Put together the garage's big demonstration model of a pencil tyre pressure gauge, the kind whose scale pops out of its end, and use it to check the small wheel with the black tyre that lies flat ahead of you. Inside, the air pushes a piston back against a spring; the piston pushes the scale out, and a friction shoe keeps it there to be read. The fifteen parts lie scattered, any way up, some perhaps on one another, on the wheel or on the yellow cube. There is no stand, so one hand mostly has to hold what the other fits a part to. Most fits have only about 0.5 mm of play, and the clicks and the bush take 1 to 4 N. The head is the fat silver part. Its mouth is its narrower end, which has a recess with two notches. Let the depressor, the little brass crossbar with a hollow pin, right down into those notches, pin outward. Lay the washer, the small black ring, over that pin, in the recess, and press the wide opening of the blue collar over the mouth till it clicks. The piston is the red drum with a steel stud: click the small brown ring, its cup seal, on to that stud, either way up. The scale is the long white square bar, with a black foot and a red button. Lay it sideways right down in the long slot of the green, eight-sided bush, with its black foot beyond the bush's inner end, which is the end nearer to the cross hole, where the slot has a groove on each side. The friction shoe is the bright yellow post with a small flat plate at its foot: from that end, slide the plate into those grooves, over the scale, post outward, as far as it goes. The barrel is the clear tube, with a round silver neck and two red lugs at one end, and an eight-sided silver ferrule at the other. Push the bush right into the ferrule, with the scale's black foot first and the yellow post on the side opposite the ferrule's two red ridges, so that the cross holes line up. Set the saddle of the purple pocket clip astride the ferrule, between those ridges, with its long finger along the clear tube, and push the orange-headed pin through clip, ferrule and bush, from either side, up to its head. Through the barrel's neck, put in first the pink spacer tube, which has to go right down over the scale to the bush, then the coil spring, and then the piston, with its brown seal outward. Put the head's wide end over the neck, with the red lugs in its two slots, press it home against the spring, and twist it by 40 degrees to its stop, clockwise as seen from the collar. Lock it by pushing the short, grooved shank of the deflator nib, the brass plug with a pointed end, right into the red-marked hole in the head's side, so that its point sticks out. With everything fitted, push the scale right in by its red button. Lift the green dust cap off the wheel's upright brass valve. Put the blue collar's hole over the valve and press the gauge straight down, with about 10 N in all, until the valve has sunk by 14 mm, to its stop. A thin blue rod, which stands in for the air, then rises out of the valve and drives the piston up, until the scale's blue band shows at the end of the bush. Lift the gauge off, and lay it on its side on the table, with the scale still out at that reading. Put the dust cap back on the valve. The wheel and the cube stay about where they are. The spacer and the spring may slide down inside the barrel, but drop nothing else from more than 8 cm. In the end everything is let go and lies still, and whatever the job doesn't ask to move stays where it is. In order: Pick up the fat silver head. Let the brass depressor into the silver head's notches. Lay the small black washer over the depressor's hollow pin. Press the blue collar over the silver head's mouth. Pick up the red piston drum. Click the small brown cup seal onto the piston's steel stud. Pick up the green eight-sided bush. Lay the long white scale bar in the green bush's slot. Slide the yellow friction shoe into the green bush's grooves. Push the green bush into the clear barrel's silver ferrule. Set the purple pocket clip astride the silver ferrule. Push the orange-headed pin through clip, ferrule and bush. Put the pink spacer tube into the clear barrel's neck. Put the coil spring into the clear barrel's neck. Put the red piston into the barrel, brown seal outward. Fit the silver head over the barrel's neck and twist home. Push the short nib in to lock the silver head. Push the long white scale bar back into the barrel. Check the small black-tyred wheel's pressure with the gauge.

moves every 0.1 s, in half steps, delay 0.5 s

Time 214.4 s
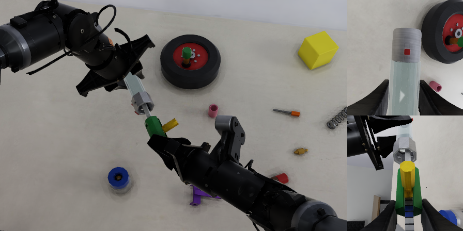C561 R494640316426530560539592502027 L482647353531591527582460542030

R493496509
R495496507
R497496505
R498494502
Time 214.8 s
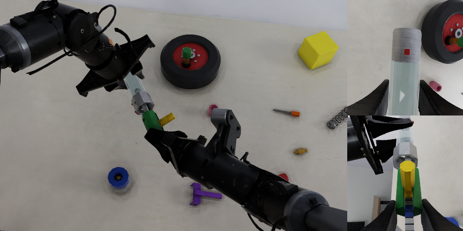C561 R493641319426530560539592502027 L482647353531591527582460542030

R500496500
R500496500
R500496500
R498496498
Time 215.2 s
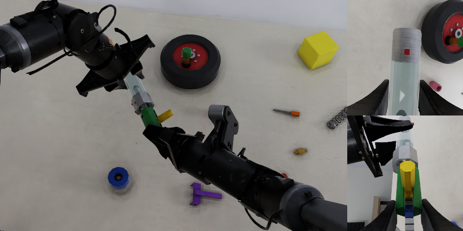C561 R492641320425530560539592502027 L482647353531591527582460542030

hold
hold
hold
hold
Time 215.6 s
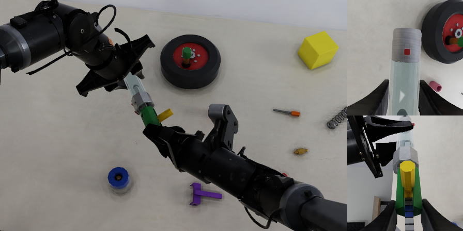C561 R492641320425530559539592502027 L482647353531591527582460542030

hold
R500500502
R500498502501500496490
R499500506
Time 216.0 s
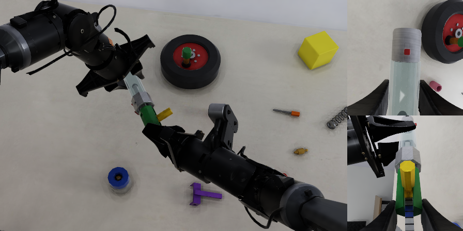C561 R492640320425529559538593503027 L482647353531591527582460542030

R498502510
R496504513
R496508515
R498506512
R501506508
R503506506 L504500497
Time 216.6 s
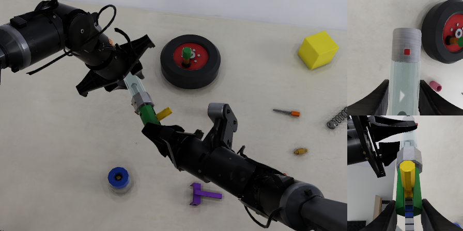C561 R491640321424528559538593504027 L482647353531591527582460542030

R503506506 L503500495
R503506506 L503500495
R503506506 L504500497
R503504506 L504498497
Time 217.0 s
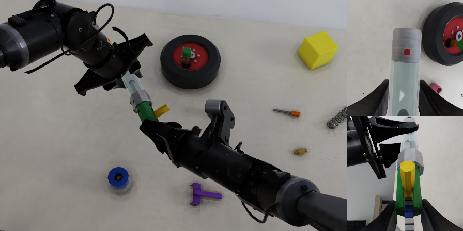C561 R490640322424528559538592505027 L481647354531591527581460543030

R503504504 L504498497
R503504504 L504498497
R503504504 L503498495
R502504502 L503500495
R503500495496500499490 L503500495
R504496487494500499490 L503500495
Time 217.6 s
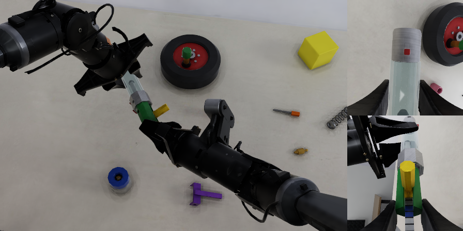C561 R490640322424529559539592505027 L481647354530591527581460542030

R507498491 L501500496
R505498493 L497500505
R503498495 L493498509
R503498495 L491498509
R501498496 L493498509
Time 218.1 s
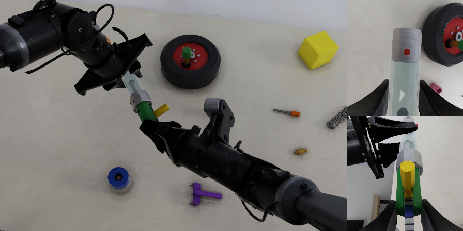C561 R491641323425531559540592503027 L482647353531591527582460541030

R502498498 L495498507
R502498498 L497498507
R501498496 L497498507
R501498496 L497498507
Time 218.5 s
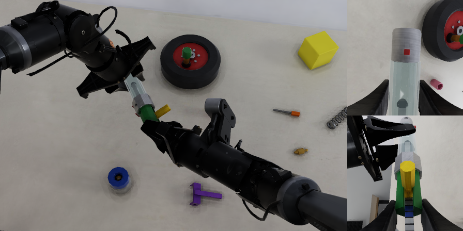C561 R491641322425531558540591503027 L482647352531592526582461542030

L497498507
L499498504
hold
hold
hold
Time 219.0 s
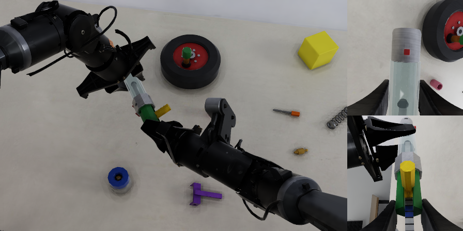C561 R491641322425531558540592503027 L482647352531592526582461542030

hold
hold
R497500505
R495500509502500500490
